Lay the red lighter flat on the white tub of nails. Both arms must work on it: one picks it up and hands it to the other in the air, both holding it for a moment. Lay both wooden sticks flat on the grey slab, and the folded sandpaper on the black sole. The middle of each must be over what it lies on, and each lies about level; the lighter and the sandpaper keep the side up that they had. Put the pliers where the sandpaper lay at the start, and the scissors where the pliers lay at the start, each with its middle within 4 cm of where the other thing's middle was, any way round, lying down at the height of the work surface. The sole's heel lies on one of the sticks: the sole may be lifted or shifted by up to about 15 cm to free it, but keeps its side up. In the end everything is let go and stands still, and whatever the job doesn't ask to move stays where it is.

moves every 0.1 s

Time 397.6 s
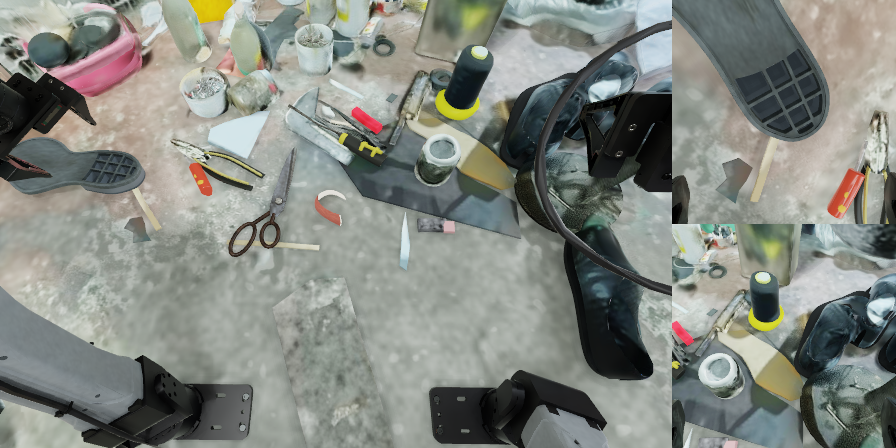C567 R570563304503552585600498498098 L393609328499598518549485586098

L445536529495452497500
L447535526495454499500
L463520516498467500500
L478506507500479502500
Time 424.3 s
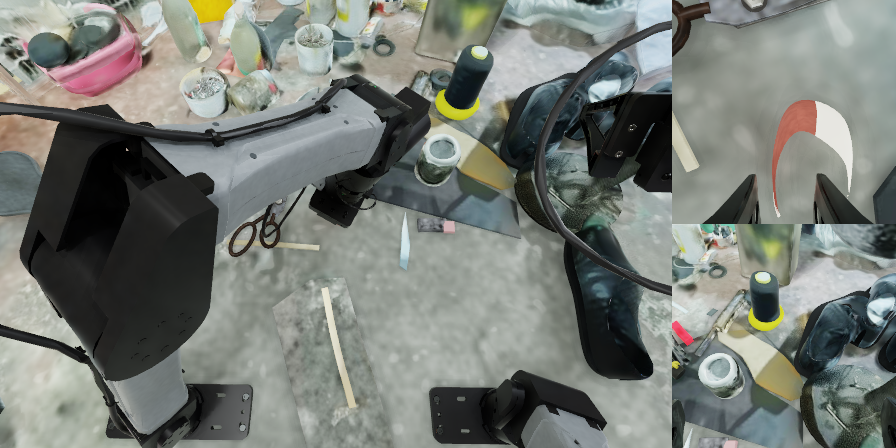C567 R570564304503552585600498498098 L494630312474596514544499590030

L496526494493500506500
L498516496496500504500
L499507497
L500501498
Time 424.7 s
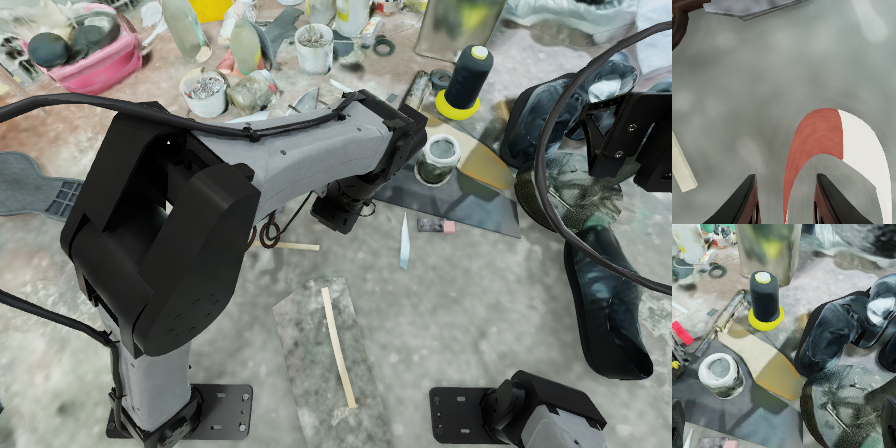C567 R570564304503552585600498498098 L493635311471595510544504590030

hold
L500500498500500500495
L500500498500500500495
L500500498500500500494
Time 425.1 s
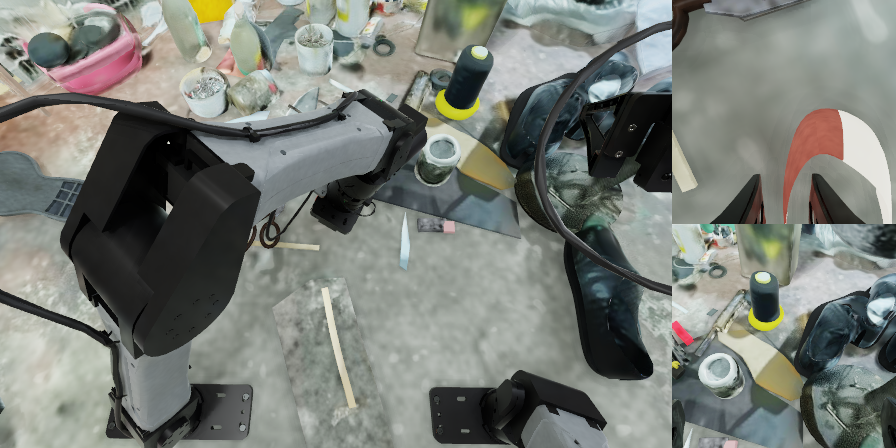C567 R570564304503552585600498498098 L493635311471595510543504590024

L500500498500500500494
L500500498499501500494
L500500498499501500494
L500500498499501500494
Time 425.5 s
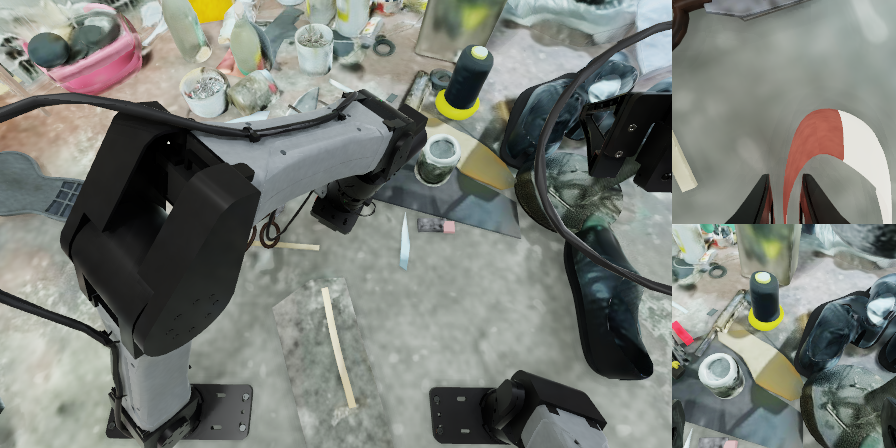C567 R570564304503552585600498498098 L493635311471595510543504590015

L500500498499501500494
L501500498499501500495
L500500498500501500495
L501500498500501500495
